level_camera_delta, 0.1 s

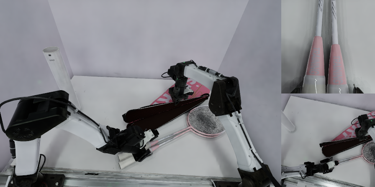R 223 607 607, 0 100 -1, -41 1 91, 2. L 46 650 344, 61 73 31, 45 0 -89, 58. Camera 670, 2 66 75, 100 -2 0

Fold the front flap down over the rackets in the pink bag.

R499502500500500501498 L499499500500500500505
